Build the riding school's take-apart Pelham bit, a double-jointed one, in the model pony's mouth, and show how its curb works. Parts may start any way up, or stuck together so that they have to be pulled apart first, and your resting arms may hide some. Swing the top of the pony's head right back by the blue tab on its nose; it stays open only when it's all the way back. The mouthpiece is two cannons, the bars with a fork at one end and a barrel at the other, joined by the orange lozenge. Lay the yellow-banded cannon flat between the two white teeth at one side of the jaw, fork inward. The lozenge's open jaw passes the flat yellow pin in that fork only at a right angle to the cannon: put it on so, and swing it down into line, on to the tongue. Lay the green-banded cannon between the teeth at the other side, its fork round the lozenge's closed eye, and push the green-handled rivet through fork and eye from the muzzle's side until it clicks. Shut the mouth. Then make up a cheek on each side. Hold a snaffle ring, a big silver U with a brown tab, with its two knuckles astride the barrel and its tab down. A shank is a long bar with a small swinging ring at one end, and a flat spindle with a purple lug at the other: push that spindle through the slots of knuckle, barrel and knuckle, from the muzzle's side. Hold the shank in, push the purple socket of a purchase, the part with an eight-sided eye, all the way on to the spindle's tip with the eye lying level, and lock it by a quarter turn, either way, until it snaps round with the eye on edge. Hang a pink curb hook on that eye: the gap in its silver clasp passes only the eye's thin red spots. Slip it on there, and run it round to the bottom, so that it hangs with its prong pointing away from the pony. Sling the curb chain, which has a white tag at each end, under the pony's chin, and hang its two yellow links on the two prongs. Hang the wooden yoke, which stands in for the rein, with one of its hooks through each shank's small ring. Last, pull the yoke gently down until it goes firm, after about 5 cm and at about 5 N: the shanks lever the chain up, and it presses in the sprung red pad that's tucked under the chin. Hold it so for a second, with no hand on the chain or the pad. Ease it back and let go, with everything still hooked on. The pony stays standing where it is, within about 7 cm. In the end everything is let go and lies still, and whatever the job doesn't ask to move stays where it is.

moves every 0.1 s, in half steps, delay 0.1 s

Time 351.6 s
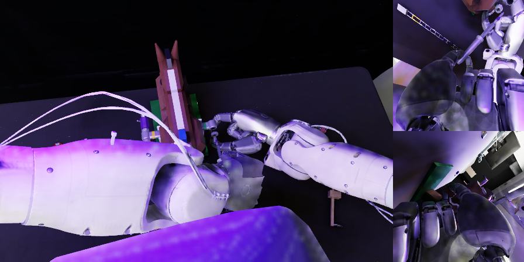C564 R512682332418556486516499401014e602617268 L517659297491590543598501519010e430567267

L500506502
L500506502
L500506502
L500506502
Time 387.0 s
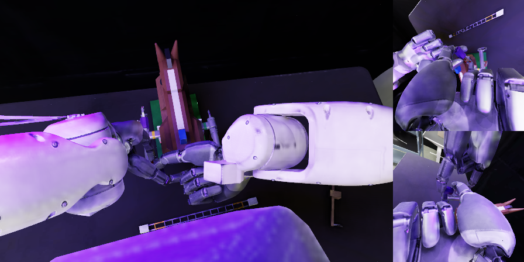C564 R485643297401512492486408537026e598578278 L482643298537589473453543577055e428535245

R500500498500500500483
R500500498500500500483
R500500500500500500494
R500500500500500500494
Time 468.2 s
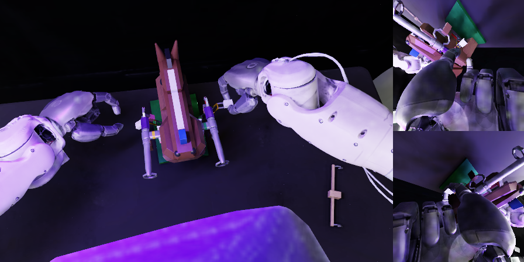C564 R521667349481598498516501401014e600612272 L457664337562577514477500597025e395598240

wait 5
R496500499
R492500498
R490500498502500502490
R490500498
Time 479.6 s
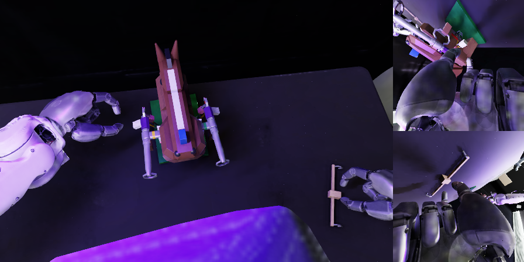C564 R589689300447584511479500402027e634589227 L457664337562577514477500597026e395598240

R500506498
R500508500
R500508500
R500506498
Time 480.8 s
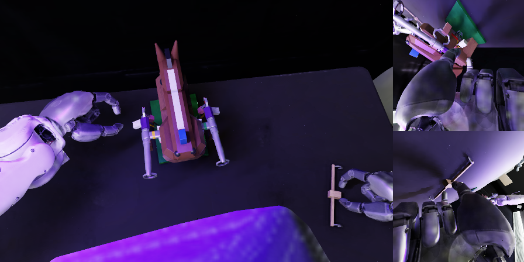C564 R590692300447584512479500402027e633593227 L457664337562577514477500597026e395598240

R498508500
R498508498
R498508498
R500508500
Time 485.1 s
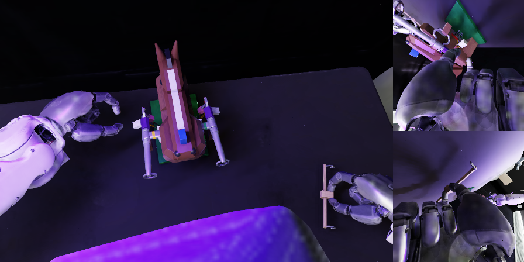C564 R580689298447584511478500402013e633592227 L457664337562577514477500597026e395598240

R446500494502496502490e498516510
R444496496502496500490e497512516
R446492496504496501490e496506520
R453488500504496501490e495502521
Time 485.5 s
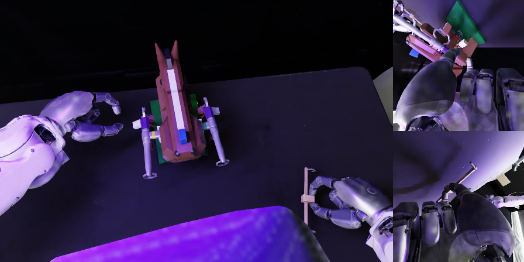C564 R568689296446584511481500402013e633595228 L457664337562577514477500597026e395598240

R461488502504494501490e496500520
R467488501504496499490e496500518
R475490501e497498514
R485494501502498500490e498500508
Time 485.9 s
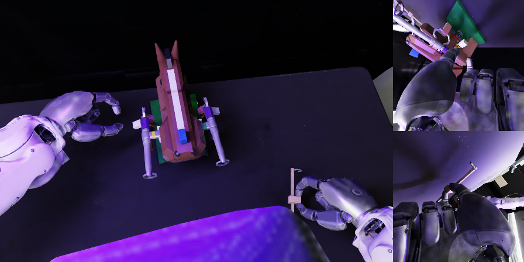C564 R561687295446584511483502401013e632595231 L457664337562577514477500597026e395598240

R496498501e499500504
hold
hold
hold
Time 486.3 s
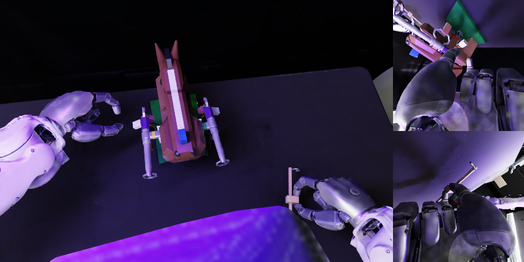C564 R560687295446583511484503401013e632595233 L457664337562577514477500597026e395598240

hold
R484500499500496500490e498504508
R446498494500486500490e492512527
R404496487500472498490e482518553
R376492479504460493490e469518577
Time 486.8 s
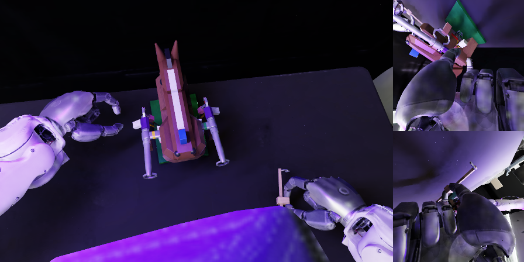C564 R554687295445583508489503401013e631596235 L457664337562577514477500597026e395598240

R365488471509450486490e454508597
R375486463515442479490e442490608
R399488464521440470490e431468610
R435490471529442461490e423448602
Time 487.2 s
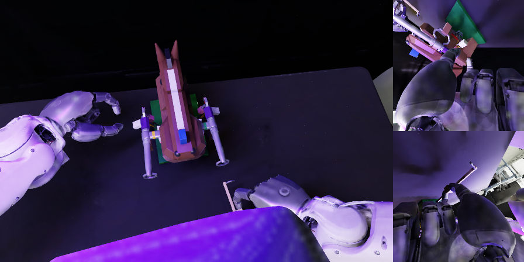C564 R524685287458590494532509406013e620596257 L457664337562577514477500597026e395598240

R470492485536446459490e420430585
R497492503538454459490e422422567
R515490518537464463490e431426546
R520490521531474470490e445440527
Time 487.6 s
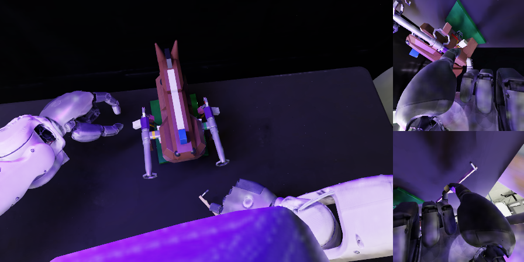C564 R518683284484599506565515426013e605584274 L457664337562577514477500597026e395598240

R515494516518486481490e466464513
R507498508506494493490e489486504
hold
hold
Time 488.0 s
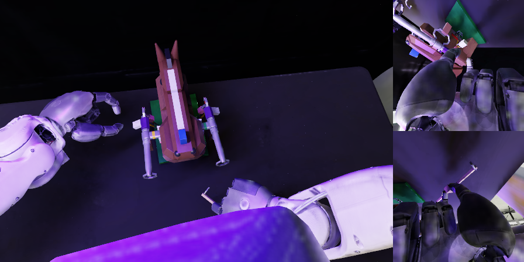C564 R521682287497598519576514437013e597575278 L457664337562577514477500597026e395598240

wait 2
R493496505507494497490e491496504
R476484517518476494490e466480513
R457470529532456486490e438460519
R441460536544444479490e414446520
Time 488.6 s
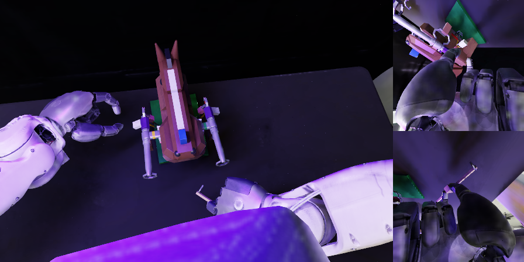C564 R518680289497597525582517445013e594573279 L457664337562577514477500597026e395598240

R430454538550438476490e399438513
R429454534553436475490e397438502
R435456527548442476490e404444491
R449466520539456480490e423456487
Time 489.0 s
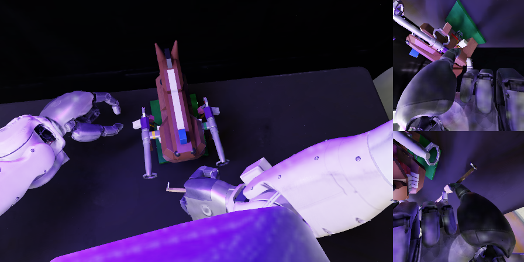C564 R504670297494582557599512493013e574561282 L457664337562577514477500597026e395598240

R469480510525474489490e453476490
R489492502509490496490e482490496
hold
hold
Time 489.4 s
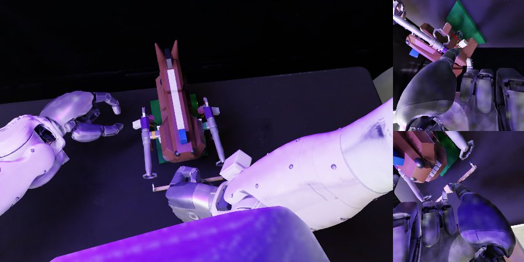C564 R497665299487570570599501516013e563555280 L457664337562577514477500597026e395598240

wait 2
R498502508498500502490
R497502514497498503490
R499502512
R500502510495498503490e518510504
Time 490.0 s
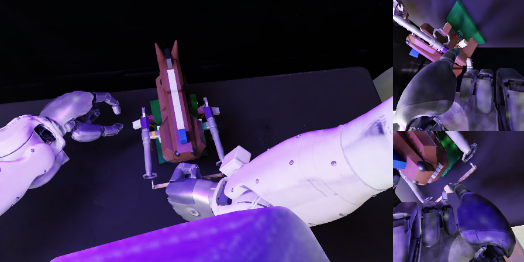C564 R496666301486570570598503517013e563555280 L457664337562577514477500597026e395598240

R499500506e518510504
R499500506
R498502508
R498502508
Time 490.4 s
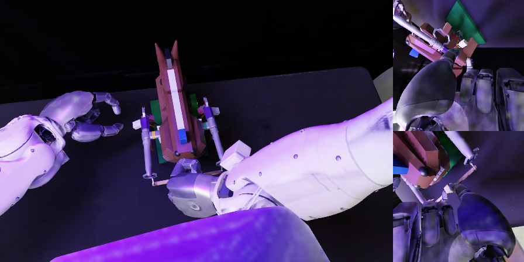C564 R496666303485572568598504518013e565556280 L457664337562577514477500597026e395598240

R499502506
R499502506
R499504504
R500506502
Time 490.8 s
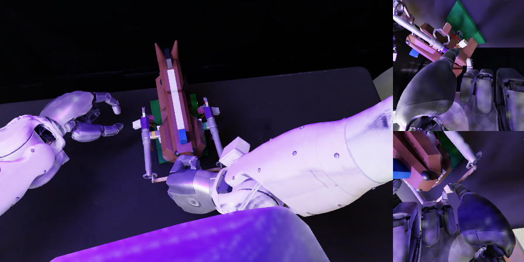C564 R496666305485572568598504518013e565557281 L457664337562577514477500597026e395598240

R499506504
R497504503
R498504502
R500506500
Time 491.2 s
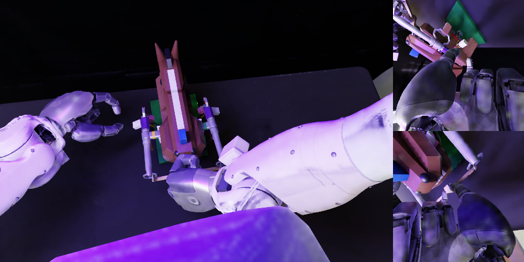C564 R496667306485572568598504518013e565558281 L457664337562577514477500597026e395598240

R500506498
R498506498
R498506498
R500506498
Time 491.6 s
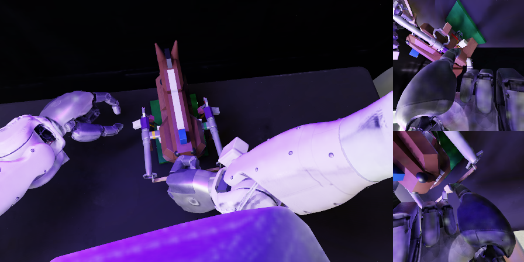C564 R496669305484572568598504518013e565559282 L457664337562577514477500597026e395598240

hold
hold
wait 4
R500504500
R500506500502500500490
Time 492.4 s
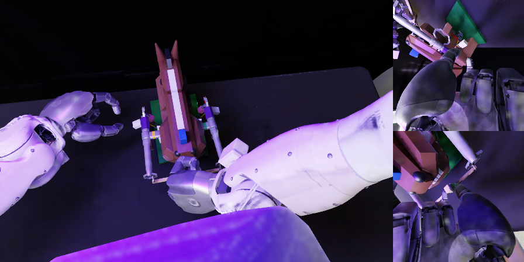C564 R496669305484572568598504518013e564559282 L457664337562577514477500597026e395598240

R500506500
R500506500
R500506500
R500506500
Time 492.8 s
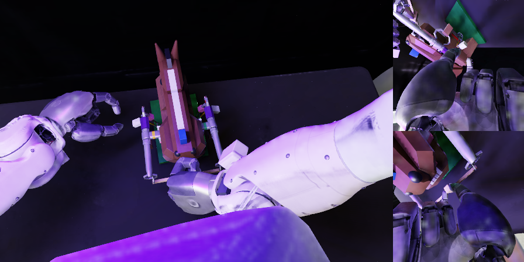C564 R496670305484571569598504518013e564560282 L457664337562577514477500597026e395598240

R500506500502502500490
R498506500
R498508498502500500490
R500508500
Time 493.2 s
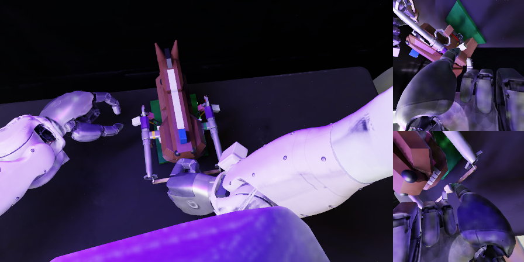C564 R495672305484570570598505517013e563562283 L457664337562577514477500597026e395598240

R500506500
R500504498
R500506498502500500490
R500508500504500501490
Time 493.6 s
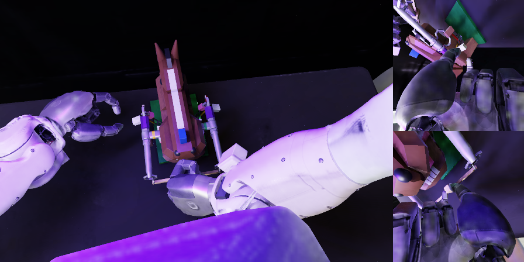C564 R495673305484569570598505517013e563563283 L457664337562577514477500597026e395598240

R500508500e507514506
R500506500504500501490e507512504
R500506500
R500506498
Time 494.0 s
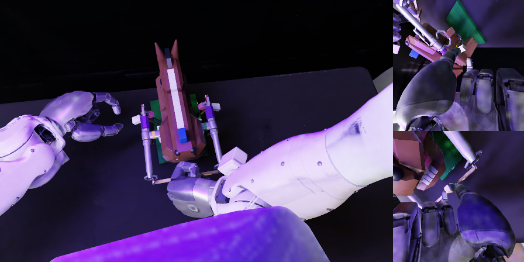C564 R495674306484567572598505518013e563565284 L457664337562577514477500597026e395598240

R500506500502500498490
R500506500
R500506500502500500490
R500508500504500501490
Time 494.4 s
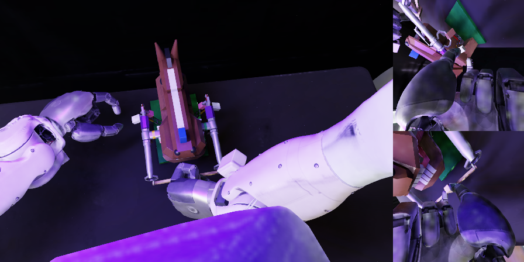C564 R495675305484566573598504517013e562566284 L457664337562577514477500597026e395598240

R500508500
R500506500
R500506500502498500490
R500506500
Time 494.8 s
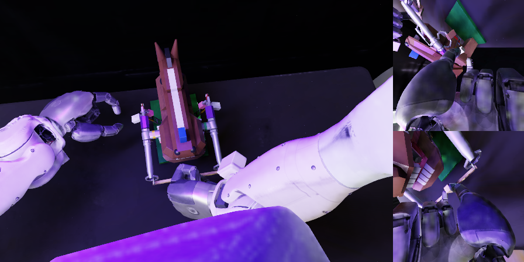C564 R495677306484564575598504518013e562568285 L457664337562577514477500597026e395598240

R500506500504500501490e507514504
R500508500e505514503
R502508500
R502504500502500500490
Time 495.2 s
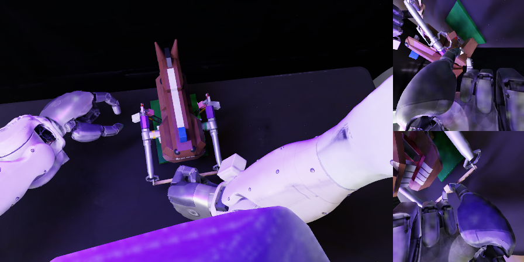C564 R495678306483562576598505518013e562570285 L457664337562577514477500597026e395598240

R500506500
R500508500502500500490
R500506500
R500506502502500498490
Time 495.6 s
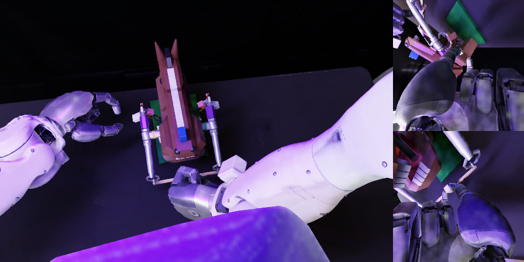C564 R495679306483561577598505518013e560571286 L457664337562577514477500597026e395598240

R500506500
R500506500502500500490
R500506502
R500506500502500500490
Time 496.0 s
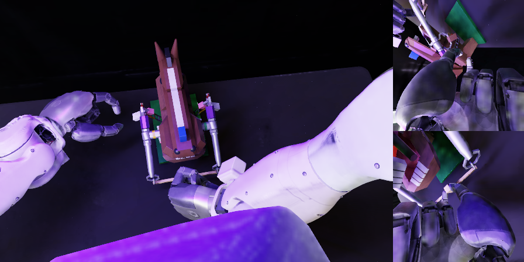C564 R495680307483560578598504518013e559572286 L457664337562577514477500597026e395598240

R500506500
R500506502
R502506502502500500490
R500506500
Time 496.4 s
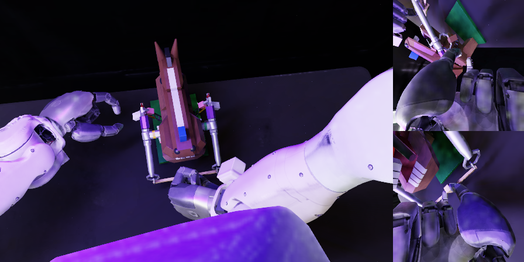C564 R495681307483558579598505518013e558573286 L457664337562577514477500597026e395598240

R500506502
R500506502
R500508500
R502508500
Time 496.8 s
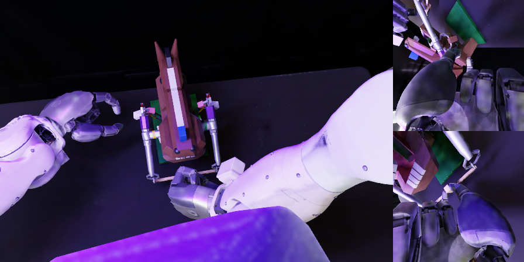C564 R495682308483557580598505518013e557574286 L457664337562577514477500597026e395598240

R500500500
R500500500
hold
hold
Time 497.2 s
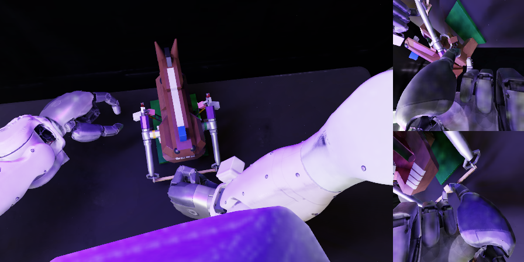C564 R494682309482558580598505518013e557574286 L457664337562577514477500597026e395598240

R500504498
R501504496
R503506497
R502506498
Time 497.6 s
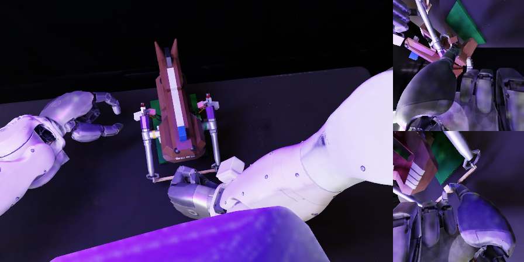C564 R494682309482558580598505518013e557574286 L457664337562577514477500597026e395598240

R502504498
R502504498
R502504498
R503504497
R503504497
R502504498
hold
R500502498
R502504498
R502504498
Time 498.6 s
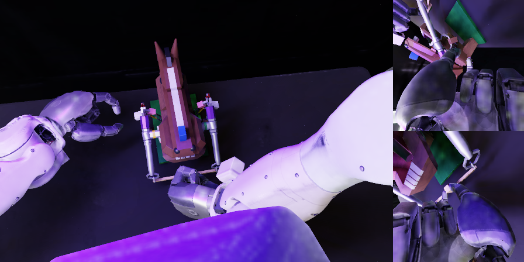C564 R495683309483558580598505518013e557574286 L457664337562577514477500597026e395598240

R502504498
R501504496
R501504496
R502502498
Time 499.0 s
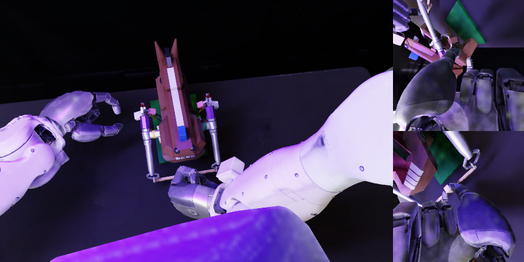C564 R495683309483558580598505518013e557574286 L457664337562577514477500597026e395598240

hold
R502504498
R500504498
R500502498
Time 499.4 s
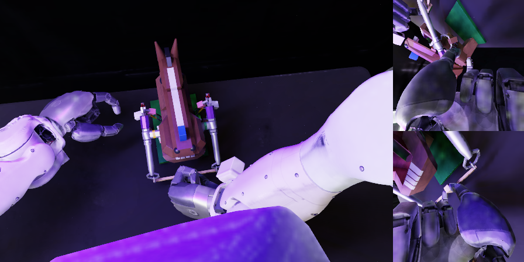C564 R495683309483558580598505518013e557574286 L457664337562577514477500597026e395598240

R503502497
R503502497
hold
hold
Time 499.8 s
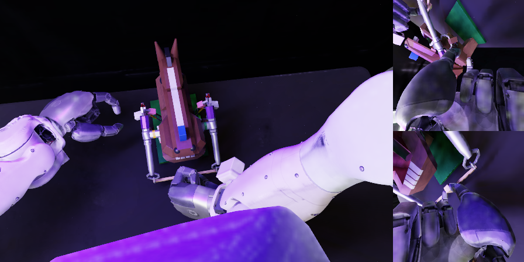C564 R495683308483558580598505518013e557574286 L457664337562577514477500597026e395598240

hold
R503494495496500499490
R502486490494500499490
R502482492494500499490
R502480492494500499490e527486498
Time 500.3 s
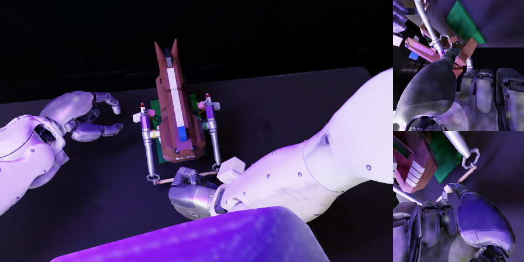C564 R495682307483560578598504518013e558572286 L457664337562577514477500597026e395598240

R501478494492500498490e531486499
R503478497492502498490
R500478498492502500490
R500478498490500500490
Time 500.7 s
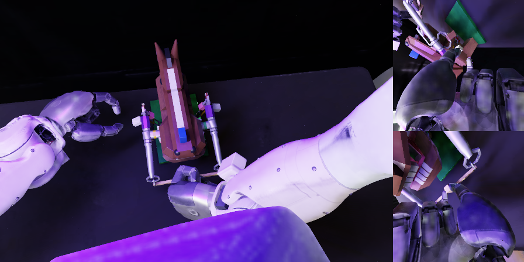C564 R495677305484565574598504518013e563568285 L457664337562577514477500597026e395598240

R502478500490500498490
R502478502492500498490
R502478500494500501490
R502476500496500501490
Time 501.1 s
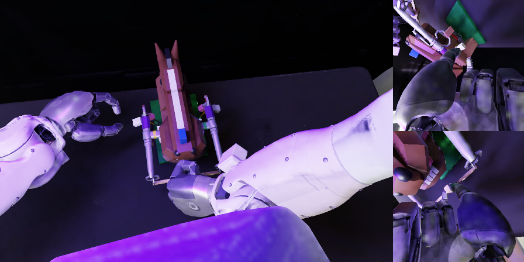C564 R496673305485570570598504518013e565563283 L457664337562577514477500597026e395598240

R502486502
R500496502e492492498
Re490494498
hold
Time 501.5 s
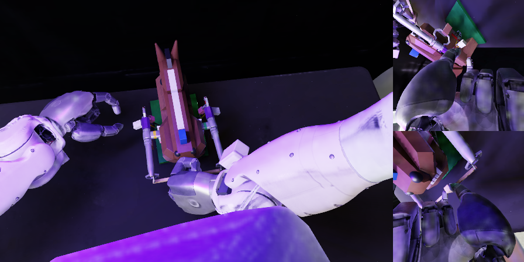C564 R496670305484571568598505518013e566560282 L457664337562577514477500597026e395598240

R500500502500500500519
R500500502500500500519
R500500500500500500513
hold
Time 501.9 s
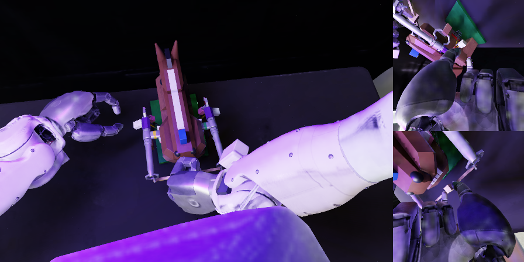C564 R496670305484571568598504518027e565560282 L457664337562577514477500597026e395598240

hold
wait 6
R507468469
R514436437
R507458467
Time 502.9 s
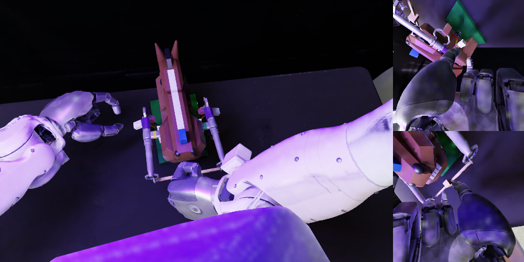C564 R497665300484572568598504518028e566557281 L457664337562577514477500597026e395598240

R501490496
hold
hold
hold
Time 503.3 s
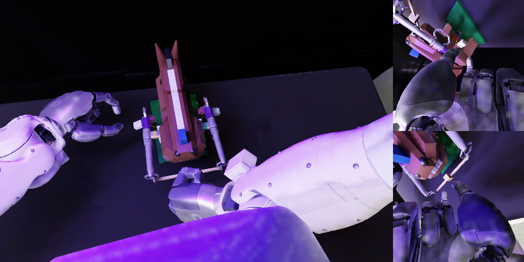C564 R497662297484572568598504518028e568553279 L457664337562577514477500597026e395598240

hold
hold
hold
hold
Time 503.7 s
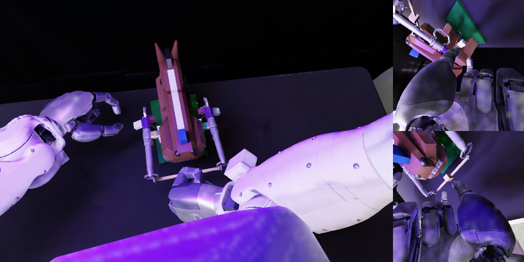C564 R497662297484571568598504518028e568553279 L457664337562577514477500597026e395598240

hold
hold
hold
hold
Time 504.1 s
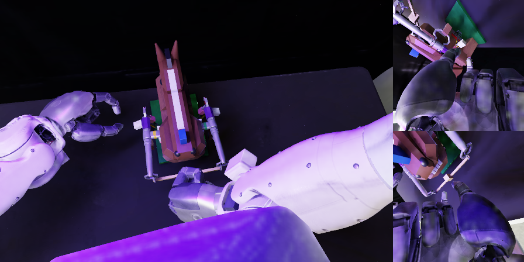C564 R497662297484571568598504518028e568553279 L457664337562577514477500597026e395598240

hold
hold
hold
hold
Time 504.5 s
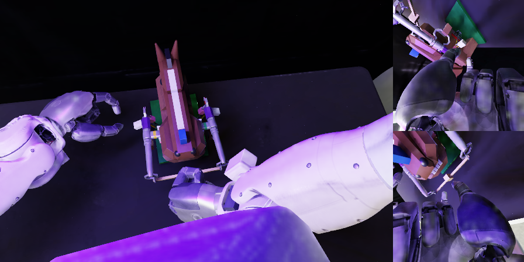C564 R497662297484571568598504518028e568553279 L457664337562577514477500597026e395598240

done
